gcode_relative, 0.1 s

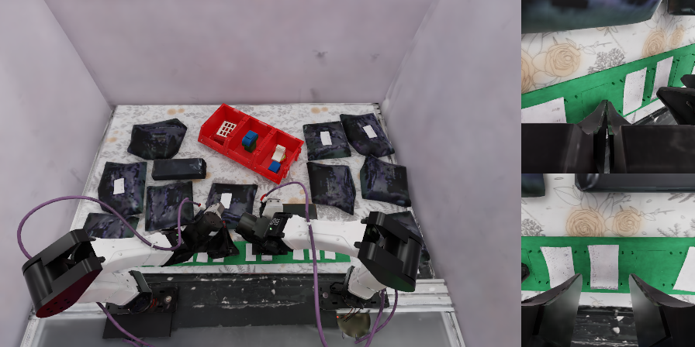R 139 -63 32, 36 4 -93, 0 -100 -4, 48. L 139 38 17, 32 -55 -78, 0 -82 58, 0. Camera -126 -34 912, 52 -1 -85, -2 -100 0

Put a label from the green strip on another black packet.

T1 G91 G1 X0.0 Y0.0 Z0.0 A0.0 B0.0 C0.0 S48.4
T2 G91 G1 X-0.2 Y-0.6 Z0.0
